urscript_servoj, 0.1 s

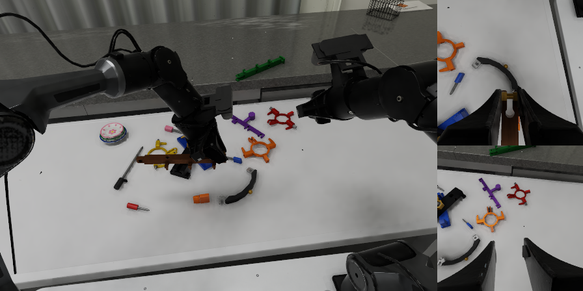R joints 8 48 -46 0 46 -1, 248 -246 245, 69 10 -71, 17 -99 2, 27. L joints -44 106 -87 -32 61 64, 259 -58 141, -9 -51 -86, -99 11 4, 18. Camera -172 -31 582, 72 -4 -70, -9 -99 -4
servoj([0.1397, 0.8357, -0.7972, 0.0084, 0.7965, -0.0109]) # right
rq_move(186) # right
servoj([-0.7628, 1.8459, -1.5204, -0.5546, 1.0704, 1.1242]) # left
rq_move(209) # left

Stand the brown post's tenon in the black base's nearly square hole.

servoj([-0.7848, 1.7186, -1.4297, -0.4837, 1.0443, 1.1965]) # left
rq_move(255) # left
